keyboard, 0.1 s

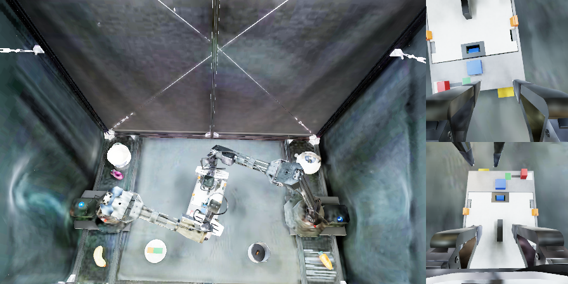R 8 1142 325, -11 84 -52, -97 3 25, 44. L 1 1154 191, 12 89 44, 92 7 -39, 37. Camera 1251, 2 89 45, 100 -2 0

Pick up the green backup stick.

R> d2 s8 k3 q2 L> a8 s5 k2 e3 j2
